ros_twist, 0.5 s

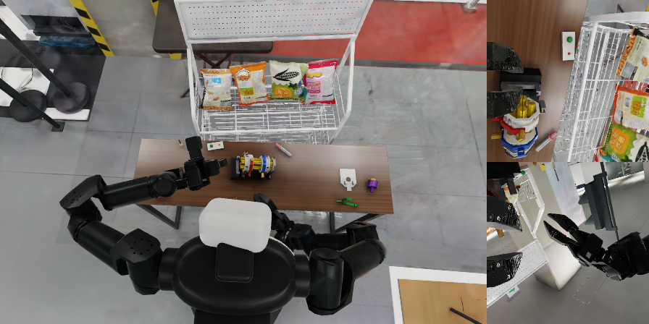R 295 -63 152, 64 62 45, -9 -53 84, 29. L 424 95 186, 50 -27 -82, 6 -94 35, 20. Camera 4 -26 1327, 35 2 -94, 5 -100 -1

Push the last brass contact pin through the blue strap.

right_twist: {linear: {x: -0.037, y: 0.035, z: -0.043}, angular: {x: 0.42, y: 0.55, z: -0.14}}
right_gripper: {position: 0.030}
left_twist: {linear: {x: 0.000, y: 0.000, z: 0.000}, angular: {x: 0.00, y: 0.00, z: 0.00}}
left_gripper: {position: 0.020}
